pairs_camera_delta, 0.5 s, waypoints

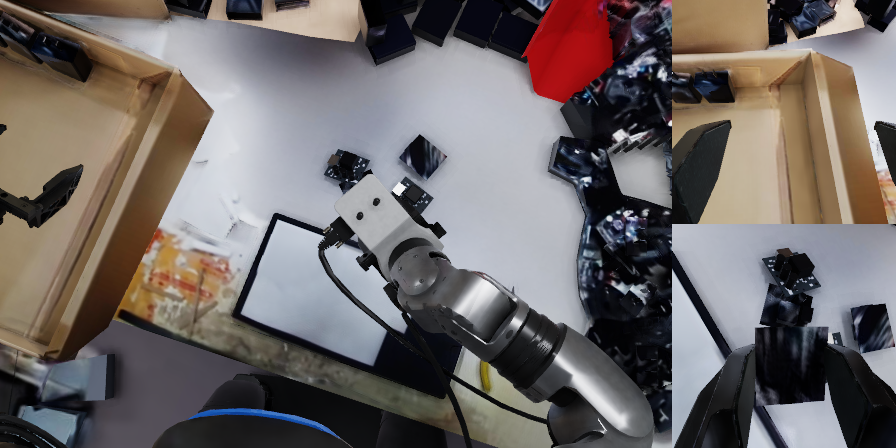R 46 -7 838, -26 -41 87, 76 -65 -8, 36. L -274 -65 707, 41 -57 72, 88 45 -15, 82. Camera 888, 0 -18 -98

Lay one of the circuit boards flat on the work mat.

R: position x=+9 y=+15 z=-9 rotation rx=-3.9 ry=+2.1 rz=-0.2 grip=-7
